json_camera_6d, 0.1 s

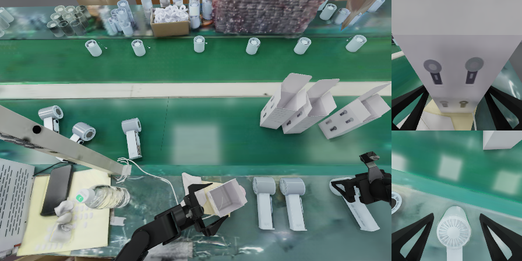R 506 169 563, -8 5 100, 97 -24 9, 90. L 66 219 526, 89 -30 34, 42 83 -36, 99. Camera 643, -2 -39 -92
{"right": {"position": [0.506, 0.169, 0.563], "rotation": [-0.241, -0.970, 0.035, 0.968, -0.237, 0.086], "gripper": 0.090}, "left": {"position": [0.066, 0.219, 0.526], "rotation": [0.171, -0.465, -0.868, 0.418, 0.832, -0.364], "gripper": 0.099}}

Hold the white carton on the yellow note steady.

{"right": {"position": [0.506, 0.170, 0.565], "rotation": [-0.239, -0.970, 0.042, 0.968, -0.235, 0.087], "gripper": 0.089}, "left": {"position": [0.066, 0.217, 0.526], "rotation": [0.168, -0.470, -0.867, 0.419, 0.830, -0.368], "gripper": 0.058}}
